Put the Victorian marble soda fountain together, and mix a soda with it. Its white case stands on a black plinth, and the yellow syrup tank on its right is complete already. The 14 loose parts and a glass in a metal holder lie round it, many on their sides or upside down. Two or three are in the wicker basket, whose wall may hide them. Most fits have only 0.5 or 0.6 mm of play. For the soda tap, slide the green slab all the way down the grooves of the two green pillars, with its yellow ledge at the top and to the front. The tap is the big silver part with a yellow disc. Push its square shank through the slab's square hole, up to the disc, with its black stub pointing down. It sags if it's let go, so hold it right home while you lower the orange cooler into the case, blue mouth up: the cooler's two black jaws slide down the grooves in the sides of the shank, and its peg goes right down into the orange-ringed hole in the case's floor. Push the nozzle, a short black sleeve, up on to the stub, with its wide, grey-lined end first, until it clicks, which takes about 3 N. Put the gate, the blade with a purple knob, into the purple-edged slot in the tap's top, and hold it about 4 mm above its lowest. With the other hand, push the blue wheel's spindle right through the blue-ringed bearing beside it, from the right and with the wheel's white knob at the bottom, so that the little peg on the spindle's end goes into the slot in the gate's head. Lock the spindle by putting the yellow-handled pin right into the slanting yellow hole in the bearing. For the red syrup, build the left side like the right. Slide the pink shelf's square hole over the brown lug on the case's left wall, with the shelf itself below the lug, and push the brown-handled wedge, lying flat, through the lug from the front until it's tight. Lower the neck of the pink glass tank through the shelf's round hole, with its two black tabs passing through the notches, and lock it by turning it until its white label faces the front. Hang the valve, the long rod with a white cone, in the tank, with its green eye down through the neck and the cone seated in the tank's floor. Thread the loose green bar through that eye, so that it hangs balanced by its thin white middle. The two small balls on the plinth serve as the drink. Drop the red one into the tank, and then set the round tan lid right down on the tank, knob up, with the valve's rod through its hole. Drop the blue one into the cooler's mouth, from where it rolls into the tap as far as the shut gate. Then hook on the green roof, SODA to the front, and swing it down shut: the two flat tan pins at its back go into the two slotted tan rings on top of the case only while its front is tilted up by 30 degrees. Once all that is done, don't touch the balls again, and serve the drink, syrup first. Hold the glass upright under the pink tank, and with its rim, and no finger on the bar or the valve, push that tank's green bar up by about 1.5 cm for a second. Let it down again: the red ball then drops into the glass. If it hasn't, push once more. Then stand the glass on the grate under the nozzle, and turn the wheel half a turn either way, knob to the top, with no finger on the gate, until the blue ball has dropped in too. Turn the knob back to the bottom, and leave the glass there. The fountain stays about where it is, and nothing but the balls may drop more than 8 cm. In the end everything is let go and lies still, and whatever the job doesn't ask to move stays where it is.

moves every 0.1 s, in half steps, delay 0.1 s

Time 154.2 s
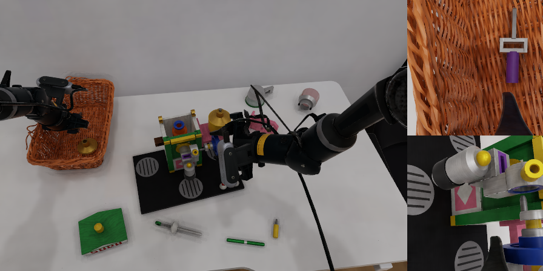C553 R505641350436559549480425563050 L404665380488588547599516495041

L518514522503440490513
L514516520503436490508
L504524517501450494506
L497530514498464496500
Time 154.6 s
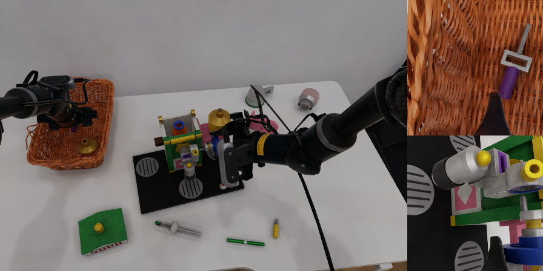C553 R505641350436559549480425563050 L406667385478587545596511526056

L491534511498482500500
L489534509496490500500
L491524505
L492514501
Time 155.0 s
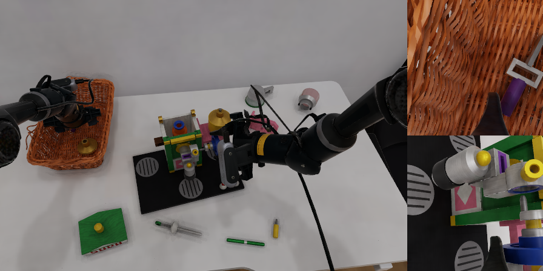C553 R505641350436559549480425563050 L406673387474587542593510536058

L494506497
L498502496
L499502494
L499502494
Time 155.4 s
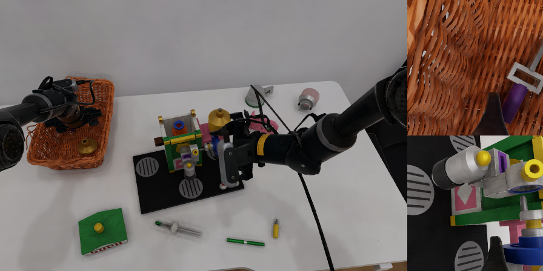C553 R505641350436559549480425563050 L405674388474587542592510537058

L498500496
hold
hold
hold
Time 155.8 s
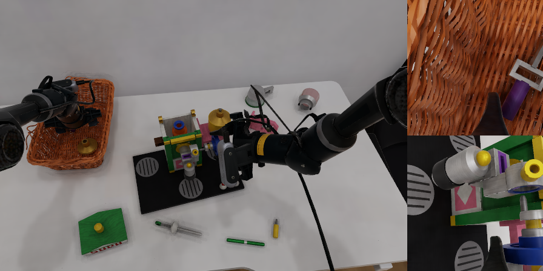C553 R505641350436559549480425563050 L405674387474587541592511537058

hold
hold
L500502500500500500490
L502502500500502500490
L502504500500502500470
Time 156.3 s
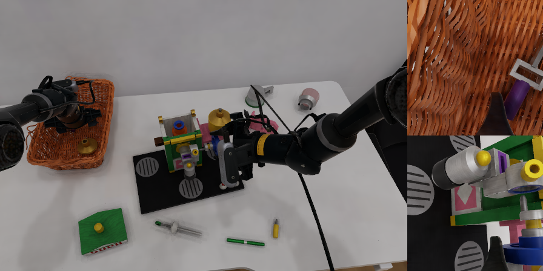C553 R505641350436559549480425563050 L405674387474587541592511537052

L504506500500502500475
L504506500500500500477
L504504500502500500488
L502502502502500500480
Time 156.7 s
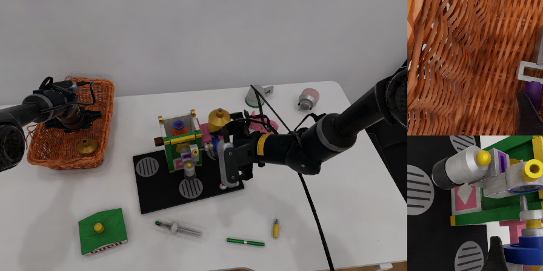C553 R505641350436559549480425563050 L405675387474588540592511536017

L502500502502500500485
L502500502502500500489
L502500502502500500489
L500500502502500500489
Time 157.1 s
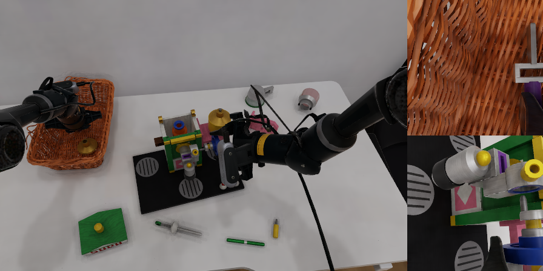C553 R505641350436559549480425563050 L405675387474588540592511537011

L500494500
L502488498
L502462496
L505438494
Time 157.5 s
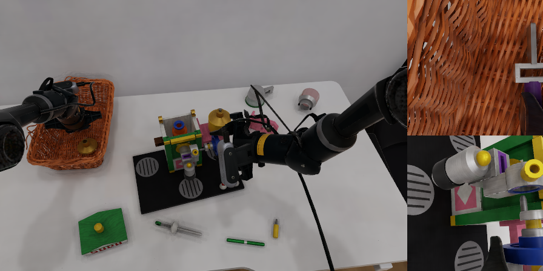C553 R505641350436559549480425563050 L405675387473587541592511537011

L507410493
L509398489
L512416485
L514438485
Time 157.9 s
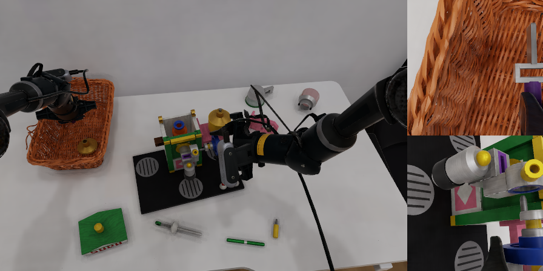C553 R505641350436559549480425563050 L405662386473587542592511538011

L513466487
L511486489
L509494493
L509496493
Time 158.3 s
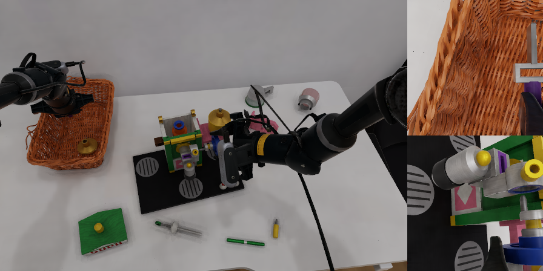C553 R505641350436559549480425563050 L406657385473587542592511538011

L509494495
L509494495
L508494497
L504494498
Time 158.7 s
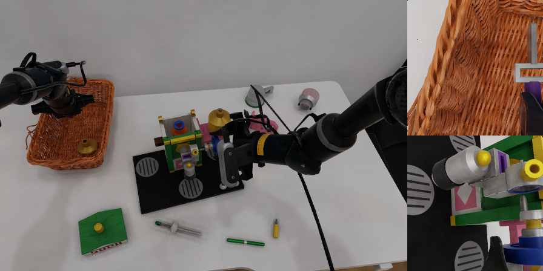C553 R505641350436559549480425563050 L406656385473587541592511537011

hold
hold
hold
hold
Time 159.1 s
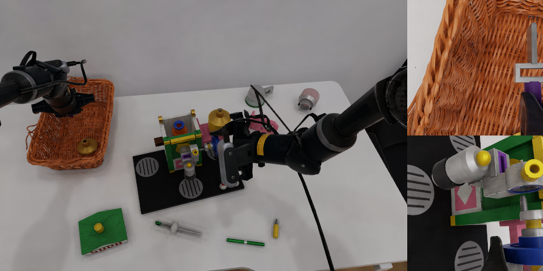C553 R505641350436559549480425563050 L407656385473587541592511537011

L511492489499496494490
L524482478497492486490
L552464447491480467490
L574452423489472453490
L591450399482462442490
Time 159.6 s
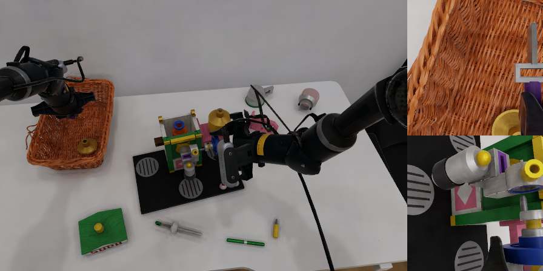C553 R505641350436559549480425563050 L411652379480591537590502543011

L596456387479458435490
L599468381473454433490
L599476379469452430490
L598480387467450432490
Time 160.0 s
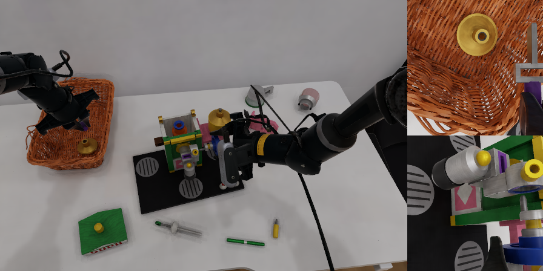C553 R505641350436559549480425563050 L428643361506597524574480564011

L599480396465450432490
L601480414465450432490
L608478427465450430490
L614474447463450430490
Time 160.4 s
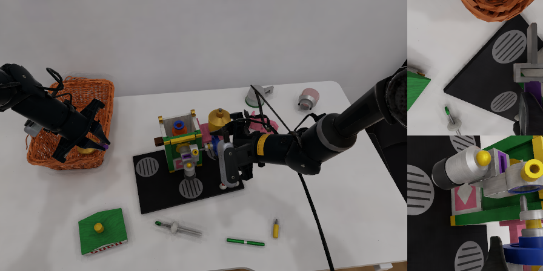C553 R505641350436559549480425563050 L445639344537592512545471585011

L619472462463452430490
L628468485463454430490
L641468498463458428490
L650472511465464432490
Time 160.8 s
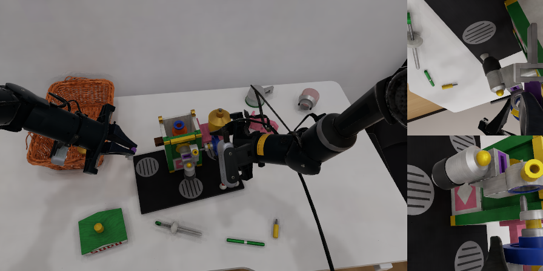C553 R505641350436559549480425563050 L464634340566574511510478597011

L649478517466468436490
L617486516475478451490
L587488517482486464490
L545492513490492481490
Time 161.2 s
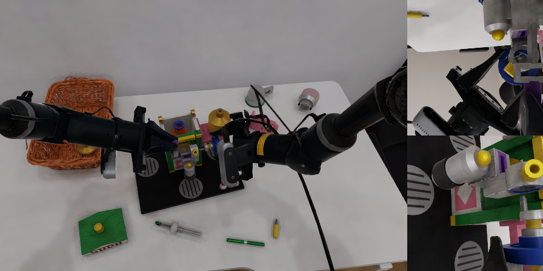C553 R505641350436559549480425563050 L486631342584552513489493599011

L521496510495496489490
L510500505497498494490
L506502503
L506502503
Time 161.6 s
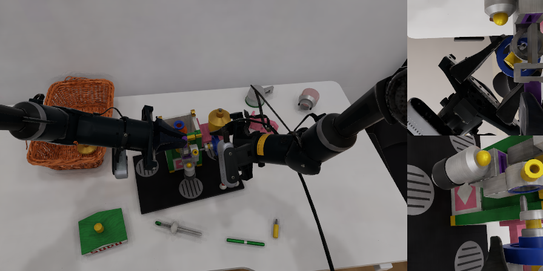C553 R505641350436559549480425563050 L489630343586548514486496599011

L506502501
L504502500
hold
hold
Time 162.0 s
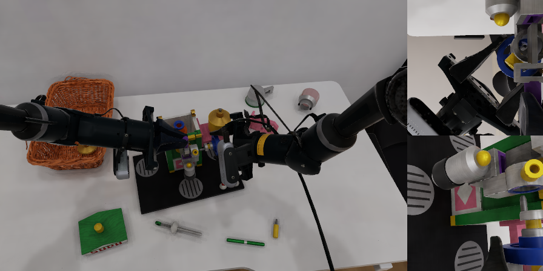C553 R505641350436559549480425563050 L489630343587547514486497599011

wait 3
L500502502
L500504502
L500506502
L500506502
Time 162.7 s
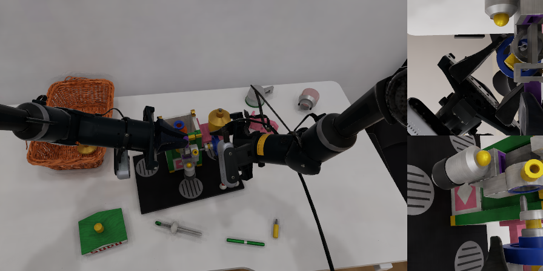C553 R505641350436559549480425563050 L490630343587547514486497599011

L498504502
L498504502
L498502500
L500502498
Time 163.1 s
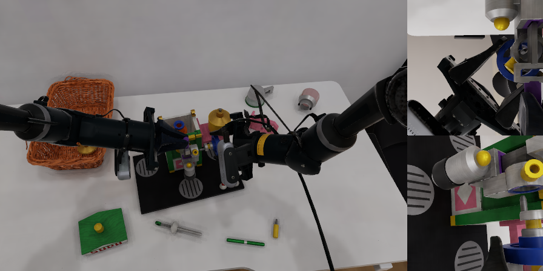C553 R505641350436559549480425563050 L490631343587547514486498599011

L500502500
L500504500
L498506500
L498506502
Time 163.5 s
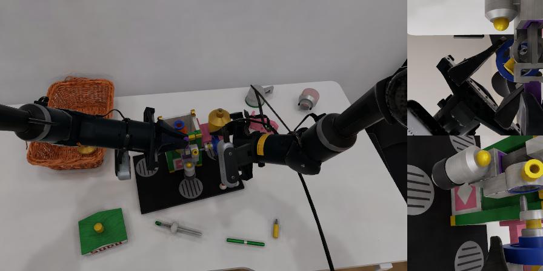C553 R505641350436559549480425563050 L490631344587547514485498599011

L498504502
L498504500
L498506500
L498504500
L498504500
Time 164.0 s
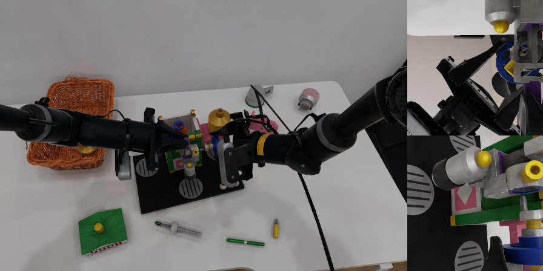C553 R505641350436559549480425563050 L490632344587547514485498599011

L498504500
L498504500
L498504500
hold
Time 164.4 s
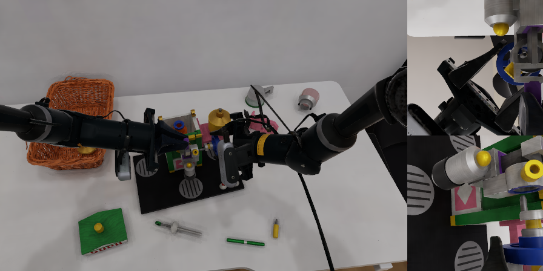C553 R505641350436559549480425563050 L490632344587547514486498599011

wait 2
L498502500
L498504500
L498510502
L498516502
L500516502
L500516502
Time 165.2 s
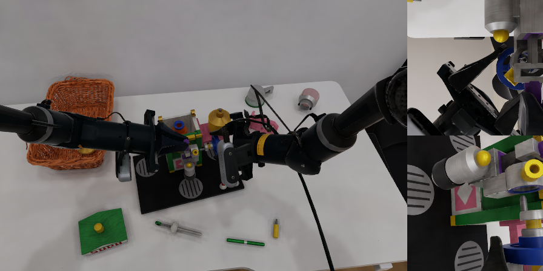C553 R505641350436559549480425563050 L490634344587547514486498599011

L500516502
L500514502
L500510502
L500508500
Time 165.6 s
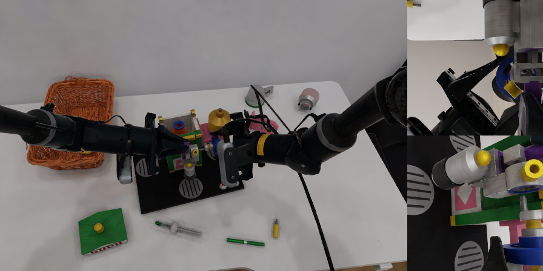C553 R505641350436559549480425563050 L490636344587547514485498599011

L500506500
hold
hold
hold
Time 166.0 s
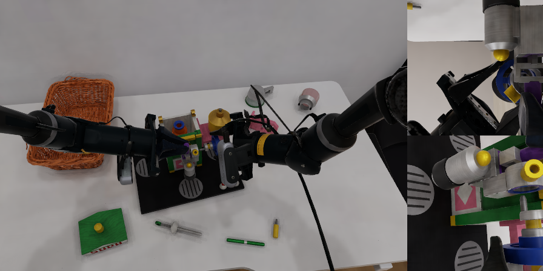C553 R505641350436559549480425563050 L490637344587547514485498599011

hold
R492500497
R484502494500502500490
R481502494
R486502495
R492504497
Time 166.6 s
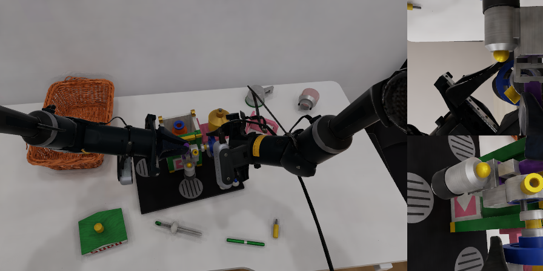C553 R503641349436558550480425563050 L490637344587547514485498599011

R494506499
R496508500
R496508498
R498506496
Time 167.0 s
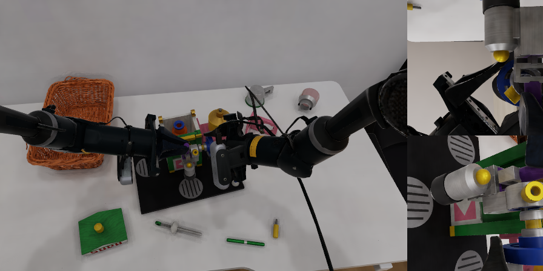C553 R502641349436558550481425563050 L490637344587547514485498599011

R498504496
R498504498
R498504500
R496504500
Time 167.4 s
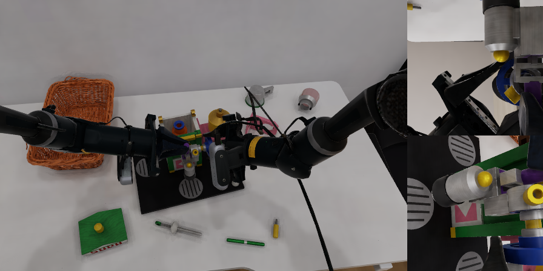C553 R501641349436558550481425563050 L490637344587547514485498599011

R496506500
R496506496
R496504496
R494504495
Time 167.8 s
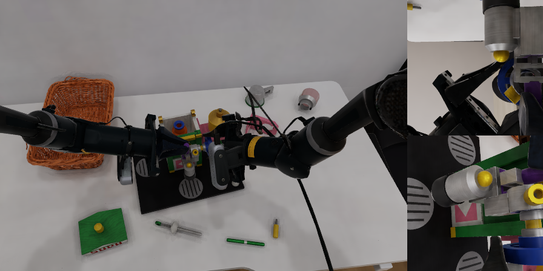C553 R501641349436559550481425563050 L490637344587547514485498599011

R494502495
R494502495
R494502495
R494502495
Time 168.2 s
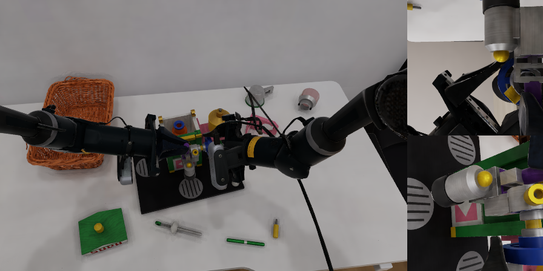C553 R501641349437559550481425564050 L490637344587547514485498599011

R494502495
R494502495
R494502495
R496502498
R496500498
hold
R506500503
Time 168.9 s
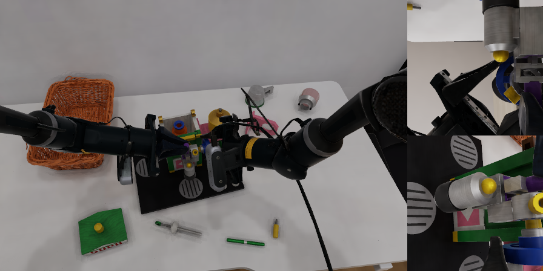C553 R500642348436559550480425563050 L490637344587547514485498599011

R506500503
R506500503
R504500502
hold
R500500500
R496500500
R490500497
R484500496
R484500496
R484500496
R486500499498502498490
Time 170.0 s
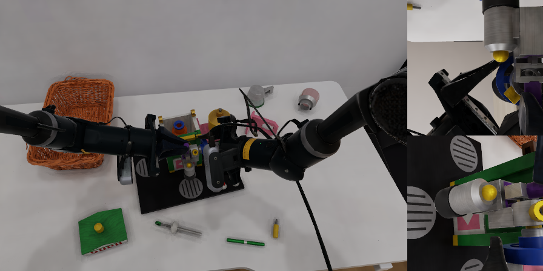C553 R498642348436559550481425563050 L490637344587547514485498599011

R488500499
R492500499
hold
hold
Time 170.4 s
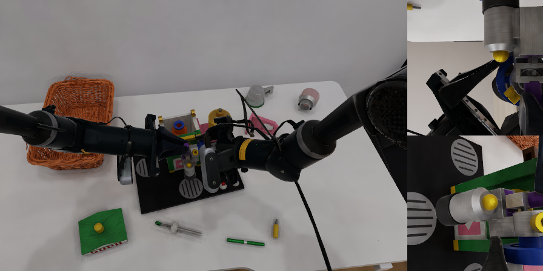C553 R497642347436559550481425564050 L490637344587547514485498599011

hold
R500500502500500498514 L500500500500500500514
R500500500500500498510 L502500500500500500510
R506496499500500498507 L494496499500500500506
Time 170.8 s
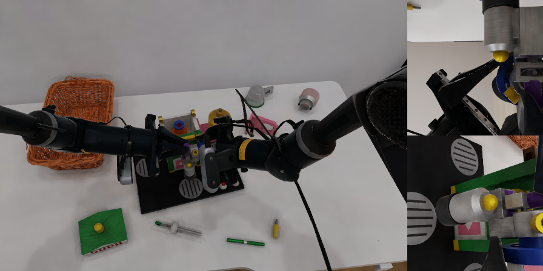C553 R497642347437559550480426564055 L490637344587547514485498599017

R513490495 L486494497
R519484492 L478490496
R522482486 L475486493
R522484486 L473484493
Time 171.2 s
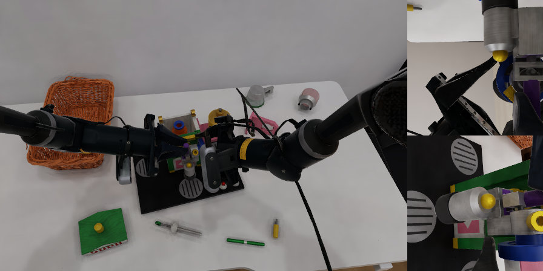C553 R498640347437560550480426564059 L488637344587547514486497599020

R521486488 L475486491
R519488490 L479488490
R519490488 L481488490
R517488488 L481488490
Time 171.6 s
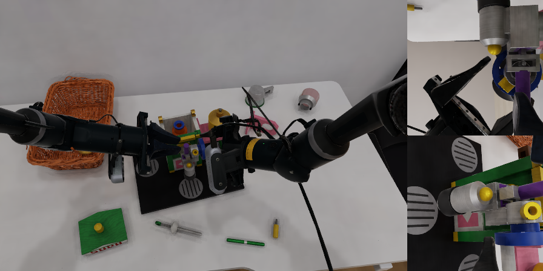C553 R500638345437560550479425563059 L485635343587547514486497599020

R515488489 L481490492
R511492493 L487492493
R509496495 L491494493
R508498497 L495496493
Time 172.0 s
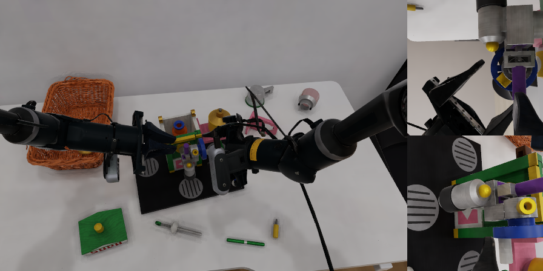C553 R501637344437560550479425563059 L483634343587547514486496599020

R508498497 L495496493
R506498497 L497496492
R504498498 L497496492
L497496494
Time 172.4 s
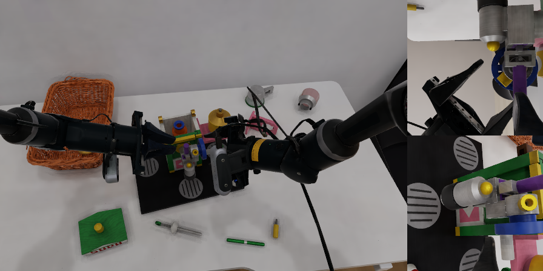C553 R502637344437560550479426564059 L483634343587547514486497599020

L498498498
hold
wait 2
R511486511500506502500 L505492488507506507500
R522474522502512502500 L512486477513512513500
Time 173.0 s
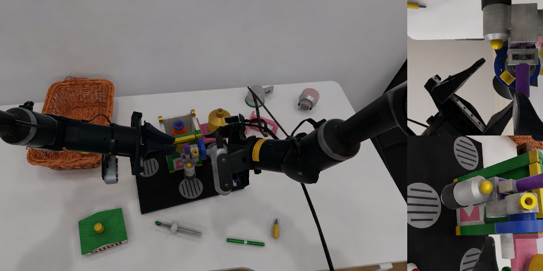C553 R503637344437560550480426564059 L483633342587547513486497599020

R548444543500528504500 L524480458529526529500
R570424560498540504500 L538480442542540543500
R592408568493554511500 L552488441551552548500
R601402571490562517500 L557498450555558550500
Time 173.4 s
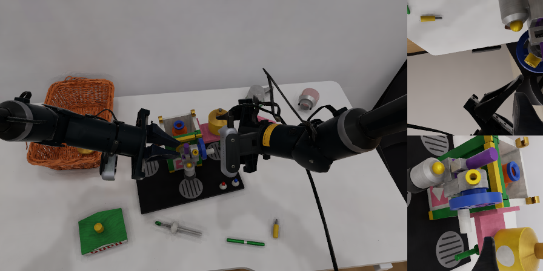C553 R510626350443557559491424565059 L487629335582557508503482598020

R603398575489566525500 L568512469556562546500
R603396575489566531500 L578516488558564544500
R599396573493558527500 L592524501558566540504
R595398570496552522500 L604536505556566538500
